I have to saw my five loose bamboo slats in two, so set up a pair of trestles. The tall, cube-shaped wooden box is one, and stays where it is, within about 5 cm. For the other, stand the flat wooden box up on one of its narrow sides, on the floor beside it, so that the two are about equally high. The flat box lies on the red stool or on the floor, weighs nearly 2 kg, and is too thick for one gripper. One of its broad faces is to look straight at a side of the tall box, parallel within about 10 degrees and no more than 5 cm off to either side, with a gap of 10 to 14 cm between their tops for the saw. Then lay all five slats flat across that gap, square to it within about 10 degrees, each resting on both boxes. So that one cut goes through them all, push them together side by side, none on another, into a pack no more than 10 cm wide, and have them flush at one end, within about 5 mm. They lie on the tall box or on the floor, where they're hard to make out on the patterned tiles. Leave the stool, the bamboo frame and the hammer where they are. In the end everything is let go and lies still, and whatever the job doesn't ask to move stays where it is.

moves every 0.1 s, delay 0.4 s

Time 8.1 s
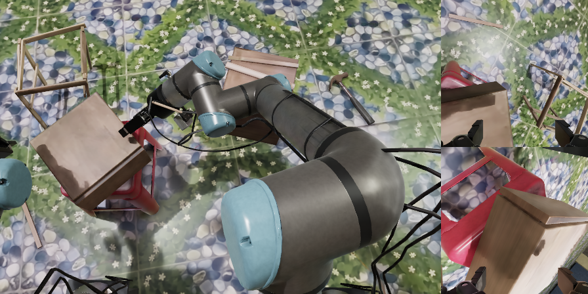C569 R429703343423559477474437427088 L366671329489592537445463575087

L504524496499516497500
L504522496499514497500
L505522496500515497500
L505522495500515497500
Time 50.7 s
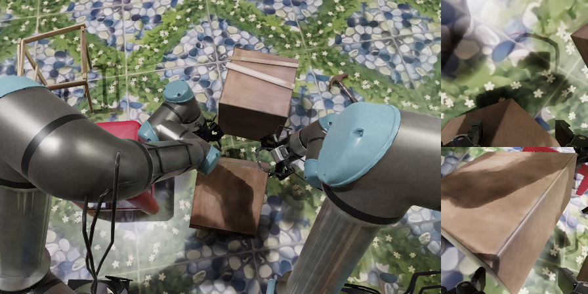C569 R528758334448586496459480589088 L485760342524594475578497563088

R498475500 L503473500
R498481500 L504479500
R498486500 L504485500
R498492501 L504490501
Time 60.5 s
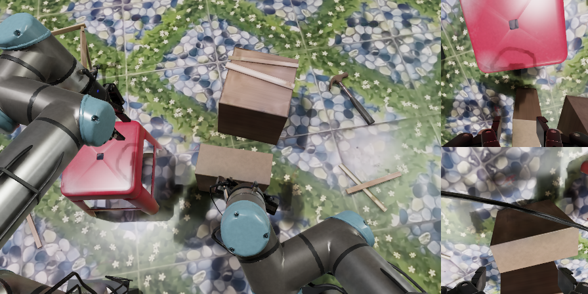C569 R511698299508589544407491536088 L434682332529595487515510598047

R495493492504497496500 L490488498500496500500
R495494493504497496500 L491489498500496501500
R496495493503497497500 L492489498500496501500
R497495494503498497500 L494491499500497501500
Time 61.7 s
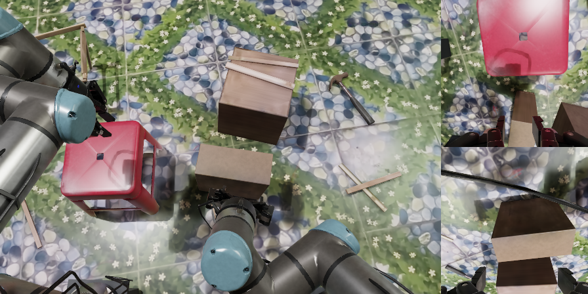C569 R508694294514584552404498529088 L427676331529595489505510599037

R498497497501499499500 L497495500
R498497497 L497495500500498500500
R498497497502499499500 L497495499
R498497498 L497495499
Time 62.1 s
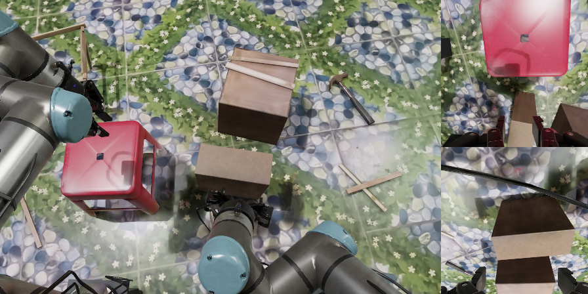C569 R508693294514583554404499527088 L426675331529595489503511599037

R498497498 L497495499
R498497498502499499500 L498495499
R498498497 L498495500500498500500
R498498497501499498500 L498495500
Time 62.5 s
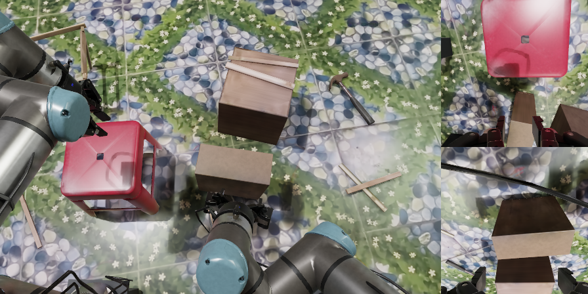C569 R507693293515583555404499527088 L426674331529595489502511599037

R499499497 L498495500
R499499498 L498496500
L499497500
L499497500
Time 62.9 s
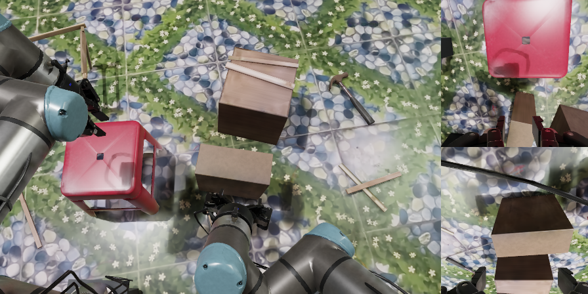C569 R507692293515582556403500526088 L425673330529595489501511599037

L500498500
hold
L497502503500498501500
L488512511499493502500
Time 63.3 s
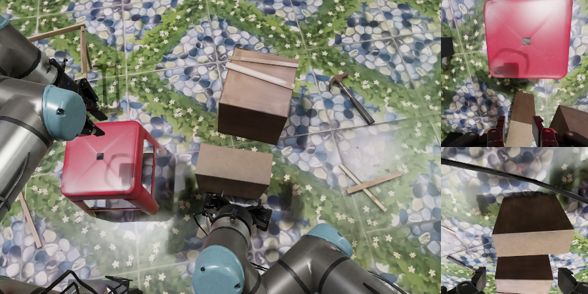C569 R507692292516581556403501526088 L424673330529595489500511599037

L473528522498485503500
L454549534497474505500
L432570543495464507500
L409591546494454509500
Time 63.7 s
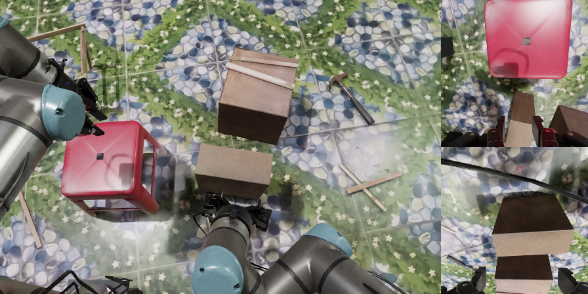C569 R507692292516581556403501525088 L424672331529595490499511599037

L423576535495462507500
L407589530494456508500
L390603521494449508500
L409585514495458507500
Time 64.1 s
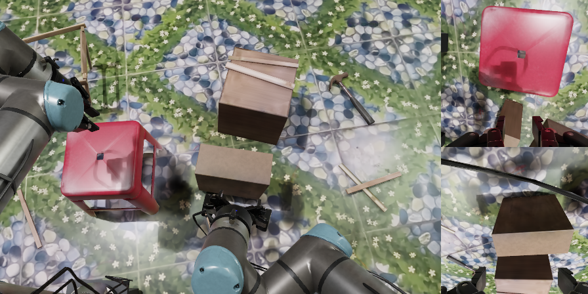C569 R507692292516581556403501525088 L415682338527596493480513597037

L391600503494451508500
L419575497496463506500
L401592484495455507500
L425570484496466505500
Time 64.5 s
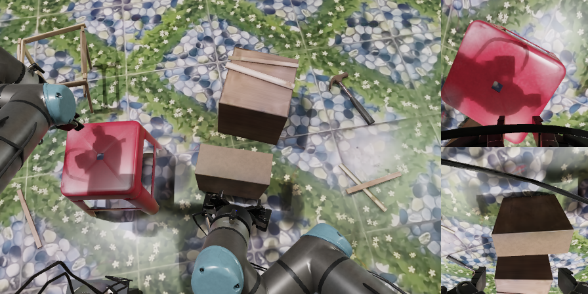C569 R507692292516581556403501525088 L392703347522597498445514582037

L406588469495456506500
L429568473496466504500
L412585456495457505500
L403597439495450506500
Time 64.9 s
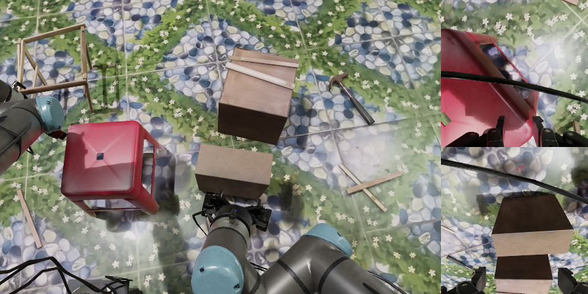C569 R507692292516581556403501525088 L369723347517599501419513557037

L421580446496459505500
L418587431495454506500
L443563446497467504500
L442568434496463505500
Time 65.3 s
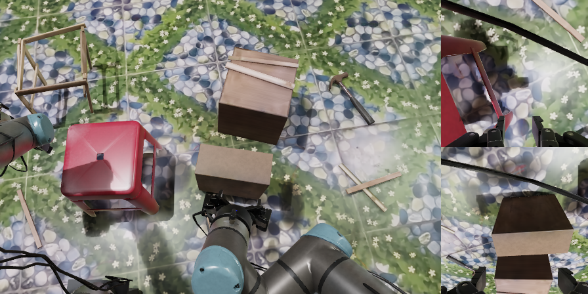C569 R507692292516581556403501525088 L349742341512599502404511526037

L445570426496461505500
L447570421496460505500
L455563424497464505500
L468548439498472503500
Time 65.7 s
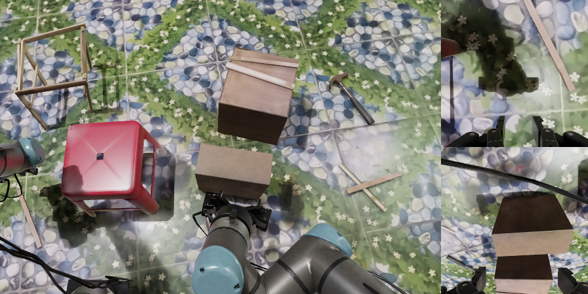C569 R507692292516581556403501525088 L330761327506600502401507490037

L480532458498481502500
L490519474499489501500
L496511486499494501500
L499506492
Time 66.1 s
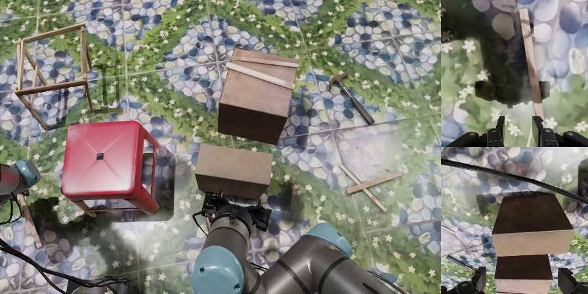C569 R507692292516581556403501525088 L317777310502600501409502460037

L500504496
L500503497
L501502498
hold
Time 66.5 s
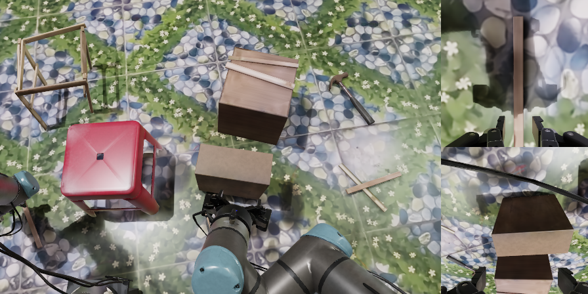C569 R507692292516581556403501525088 L313783302500600500414500449037

hold
hold
R499502501
R496506505
